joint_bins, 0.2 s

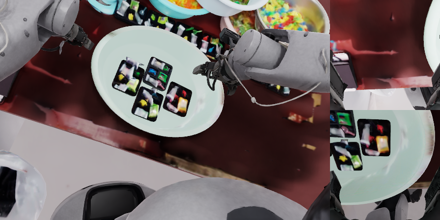R joints 52 -70 -66 -107 100 40 9, 419 -206 205, 16 -7 -98, -38 -92 0, 120. L joints 15 -48 -17 -82 16 13 -67, 540 208 181, 32 -14 -94, -41 -91 0, 120. Camera 145 198 858, 25 -34 -91, -9 -94 33

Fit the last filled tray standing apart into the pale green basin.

128 128 128 128 128 128 128 254 128 128 128 128 128 128 128 255
